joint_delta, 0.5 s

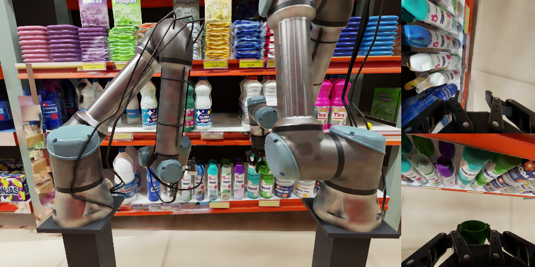R joints 94 -72 137 -158 -99 -180, 405 -229 453, 6 -16 -99, 7 -98 16, 54. L joints 30 -45 144 -190 -59 201, 407 181 353, 45 24 -86, -87 -10 -49, 61. Camera -553 -1 866, 97 5 -25, 4 -100 -2

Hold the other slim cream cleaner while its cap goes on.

R500500500500500500459 L428543496459575420501
